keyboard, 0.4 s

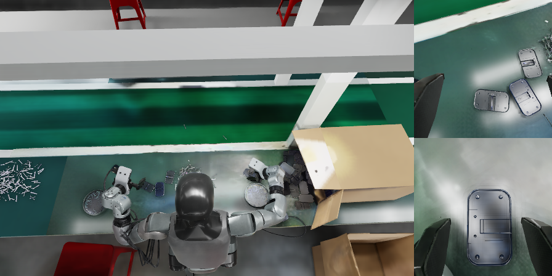R 228 1132 438, -51 81 30, 53 2 85, 56. L -305 982 366, 29 60 75, 94 -2 -35, 82. Camera 1158, 0 87 49, 100 0 0

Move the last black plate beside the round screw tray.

R> s1
